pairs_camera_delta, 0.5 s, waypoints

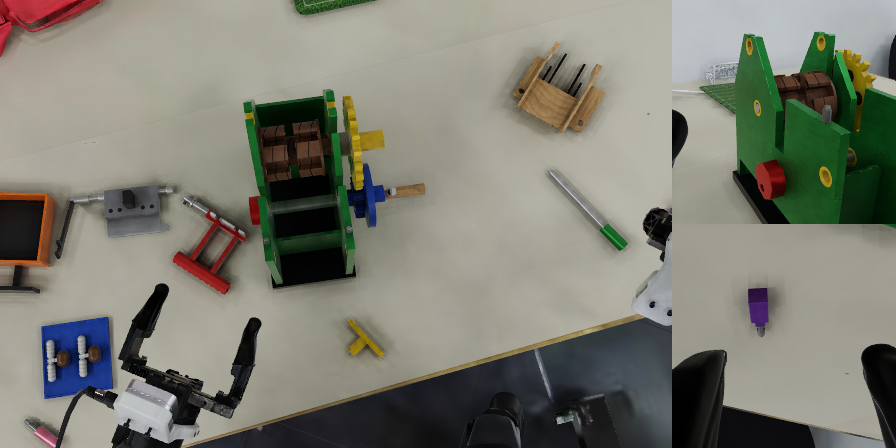R 383 5 795, 18 -21 96, -89 -45 7, 49. L -123 85 657, 35 -93 9, 94 34 -10, 81. Camera 835, 0 -25 -97

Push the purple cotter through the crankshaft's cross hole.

R: position x=+14 y=+0 z=+0 rotation rx=-0.4 ry=+3.0 rz=-0.4 grip=+1 | L: position x=-4 y=+1 z=+9 rotation rx=-1.9 ry=-1.8 rz=-0.2 grip=+1
